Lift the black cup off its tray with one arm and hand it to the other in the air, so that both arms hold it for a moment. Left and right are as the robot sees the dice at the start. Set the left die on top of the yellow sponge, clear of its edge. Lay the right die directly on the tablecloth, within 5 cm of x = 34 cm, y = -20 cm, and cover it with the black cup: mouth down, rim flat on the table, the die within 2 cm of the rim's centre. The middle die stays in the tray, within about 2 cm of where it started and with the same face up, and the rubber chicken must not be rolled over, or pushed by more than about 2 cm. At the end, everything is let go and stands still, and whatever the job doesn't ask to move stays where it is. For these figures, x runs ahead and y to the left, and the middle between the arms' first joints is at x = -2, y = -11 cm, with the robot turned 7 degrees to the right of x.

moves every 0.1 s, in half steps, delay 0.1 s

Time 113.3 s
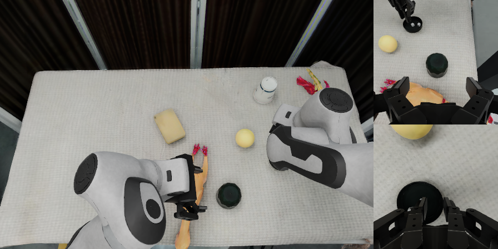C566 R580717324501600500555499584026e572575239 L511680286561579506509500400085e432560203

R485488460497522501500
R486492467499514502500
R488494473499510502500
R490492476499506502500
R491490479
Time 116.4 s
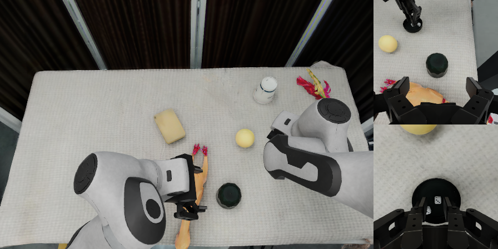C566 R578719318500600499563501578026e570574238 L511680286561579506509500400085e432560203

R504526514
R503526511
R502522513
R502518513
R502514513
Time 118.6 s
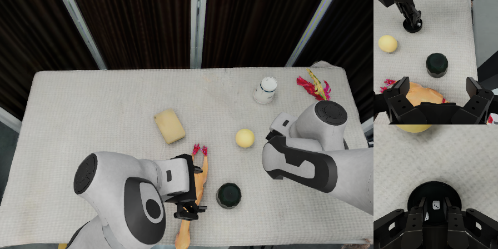C566 R578723319499600499563501578026e571576240 L511680286561579506509500400085e432560203

hold
hold
hold
hold
hold
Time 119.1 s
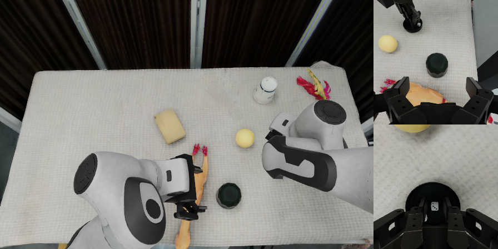C566 R578723319500600499562501578026e571577241 L511680286561579506509500400085e432560203

R500498500500502500474
R500498500500502500474
R500500500500502500476
R501500498500502500490
R499500497500502500490
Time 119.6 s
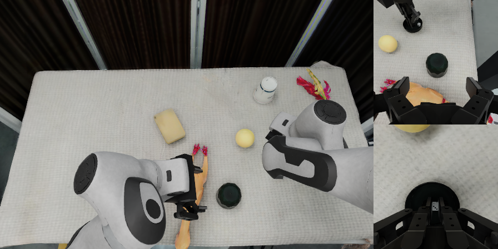C566 R578723320500600499562501578010e571577241 L511681286561579506510500400085e431560202

R499500497500502500490
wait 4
R499494497 L488498498
R499488497 L472498496
R498472499 L444496494
R498456499 L422494489
R496450498 L421490486
R487434499 L416486483
R472424501 L412484481
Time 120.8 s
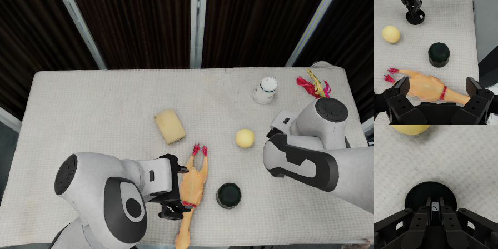C566 R579720320500600499562500578010e571575239 L499681286561579506511500401085e428561197

R465418501 L408486481
R447416505 L403486481
R436418508 L401488480
R426420510 L403488481
R415434513 L405488482
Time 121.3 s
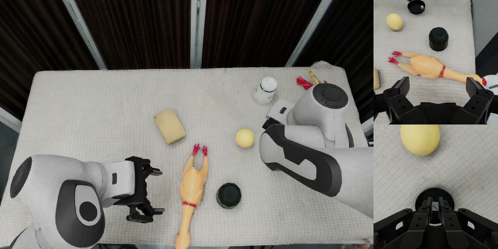C566 R571707323501600499562500578010e567571233 L481680284561579506510500401085e425564185

R410444514 L404488484
R409454516 L404488484e521518445
R406468517 L410490485e526516457
R405478519 L415492485
R402486521 L418494487
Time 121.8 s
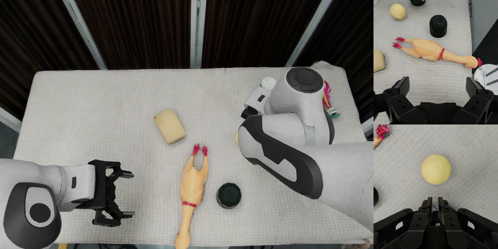C566 R555700328501600500562499578010e563570232 L464679282562578506510500401085e428567177

R430492516 L442494489
R429498521 L458492493
R427502524 L468492496
R415504526 L468490496
R431502522 L473490499
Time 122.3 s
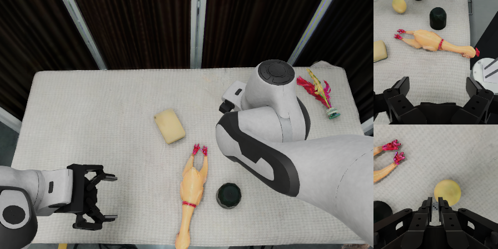C566 R540699331500600500563500578010e560571234 L456679280562578506510500401085e431568175

R426502523 L479490500
R425500525 L485488503e509498500
R414500528 L487490502e511498501
R433500523 L489490503
R427500524 L491490504
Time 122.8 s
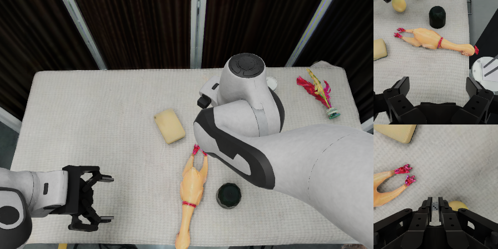C566 R526699335500600500563500578010e556574238 L454679280562578507510500401085e432568175

R424500527 L493490505
R413500530 L494490506
R430498523 L494490506
R427502526 L494490503
R424502527 L494494503
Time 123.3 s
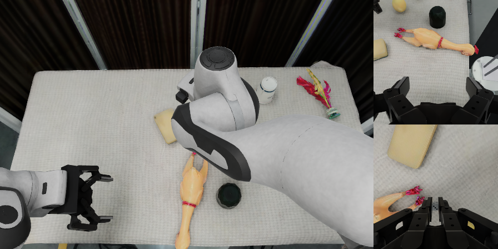C566 R513699339500600500563500578010e552579243 L454679280562578507510500400085e432568175

R416502529 L495494502e513496505
R406510530 L495494502e515496506
R408516531 L494494503
R416520529 L497494505
R431524526 L499494506
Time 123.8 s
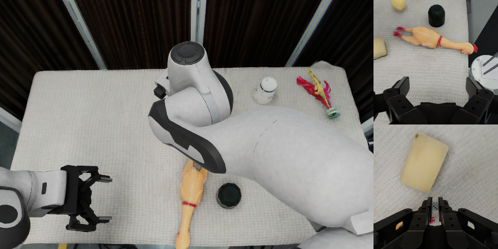C566 R498702343500600500563500578010e547584249 L453679279561579506509500400085e434567175

R446522523 L501494507
R457516520 L501494507
R466512516 L501494507
R470506513 L501494507
R475502509 L501494507
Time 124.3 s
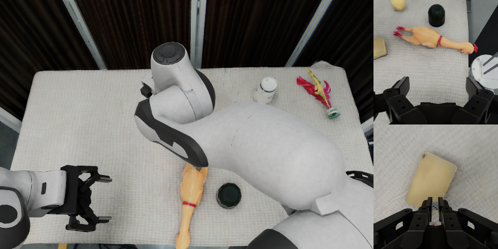C566 R490706346500600500563500578010e543590253 L454679279561579506509500400085e434567175

R477500508 L500494504e513494509
R477500508 L500498504e515494510
R477502508
R478502506 L497504501
R484500505 L497504501
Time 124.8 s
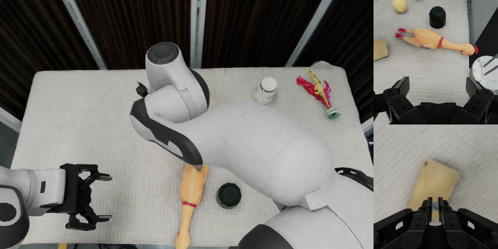C566 R487707347500600500563500578010e542593255 L454677280561579506509501400085e436567175

R487498502 L497504501
R492496502 L497504501
R495494502 L497504501
R495492502 L497504501
R495492502 L499504502
R495492502
R495494502
R495494502
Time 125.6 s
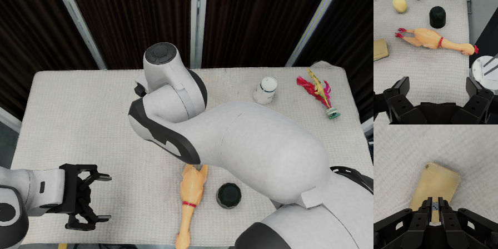C566 R486708348500600499563501578010e541593255 L454677280562579506510501400085e436567175

R493494501
R493496501
R494496499
R496498500
R496498500
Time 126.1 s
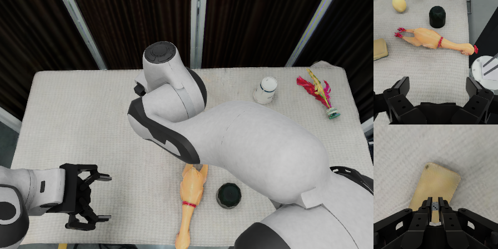C566 R486707348500600499563501578010e541594255 L454678280562579506509500400085e436567176

R496498500
R496496500
R496496500
R496496500
R496498500
R496498500
R496498500
R496498500
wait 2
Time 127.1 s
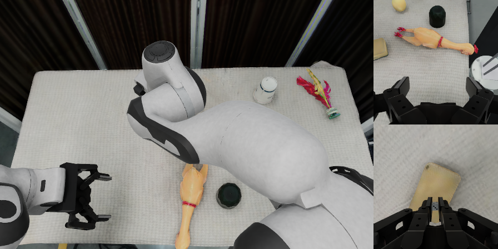C566 R486707348500600499563501578010e541594255 L453678280562579505509500400085e436567177

hold
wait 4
R500512500
R497526501
R497524501
R495528504
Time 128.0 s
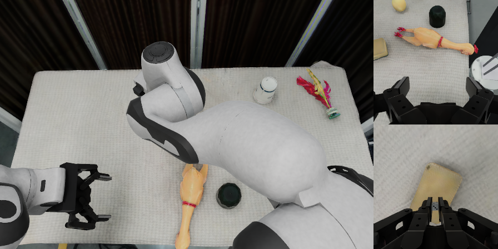C566 R486709347501600498563501578010e541595256 L453678280562579505509500400085e436567177

R494528506
R493526508
R493524508
R493522508
R495520509
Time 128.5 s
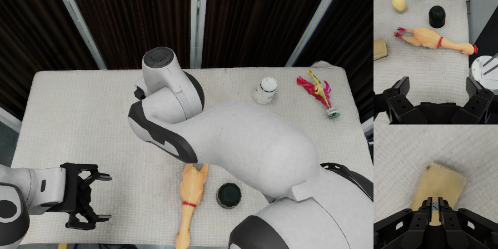C566 R485714347501600497563502578010e540597257 L454678280562579505509500400085e436567177

R496520507
R496516507
R496510507
R498504508
R498500508
